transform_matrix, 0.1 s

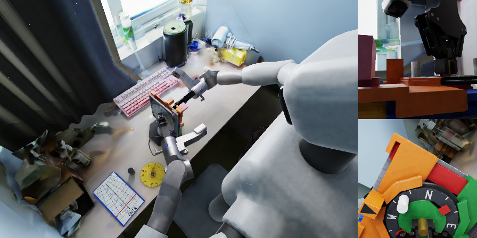R 434 -31 134, -4 100 2, 48 3 -88, 11. L 430 30 170, 87 -45 -20, -23 0 -97, 0. Camera 91 256 798, 37 -36 -85, -69 -72 0
right matrix: 0.875 0.482 -0.040 0.434 0.027 0.035 0.999 -0.031 0.483 -0.875 0.018 0.134; gripper: 0.011
left matrix: -0.437 -0.226 0.870 0.430 -0.894 0.003 -0.448 0.030 0.099 -0.974 -0.203 0.170; gripper: 0.000

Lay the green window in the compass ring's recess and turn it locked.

right matrix: 0.787 0.616 -0.043 0.433 0.024 0.039 0.999 -0.030 0.617 -0.787 0.016 0.134; gripper: 0.000
left matrix: -0.438 -0.227 0.870 0.430 -0.893 0.003 -0.449 0.030 0.100 -0.974 -0.204 0.170
